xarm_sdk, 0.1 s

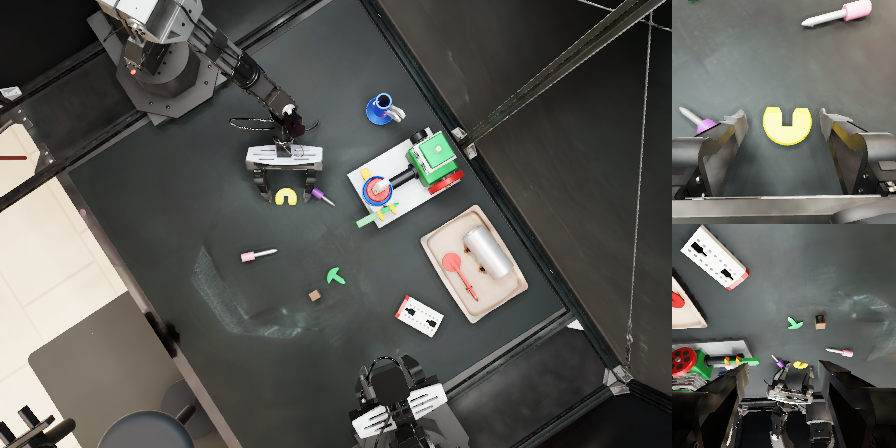R 43 -246 196, 11 56 -82, -99 17 -2, 58. L 56 106 11, -37 -53 -76, -83 56 1, 66. Camera 92 -31 1059, 2 3 -100, 84 -55 0
right.set_servo_cartesian([43.2, -245.8, 195.5, -178.9, 34.9, -98.9])
right.set_gripper_position(729)
left.set_servo_cartesian([56.2, 106.0, 11.4, 179.3, -40.5, -123.6])
left.set_gripper_position(829)

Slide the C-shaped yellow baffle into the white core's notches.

right.set_servo_cartesian([43.4, -245.8, 195.6, -178.9, 34.8, -99.0])
right.set_gripper_position(725)
left.set_servo_cartesian([52.4, 107.1, 11.6, 179.4, -39.8, -125.1])
left.set_gripper_position(842)
